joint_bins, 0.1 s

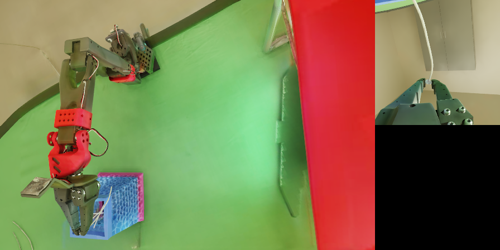R joints 21 -6 -6 22 86, 303 -112 281, 93 -34 -13, 36 92 16, 7. Camera 252 202 687, -9 -21 -97, 39 89 -23

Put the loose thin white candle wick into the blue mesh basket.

137 144 120 106 128 0
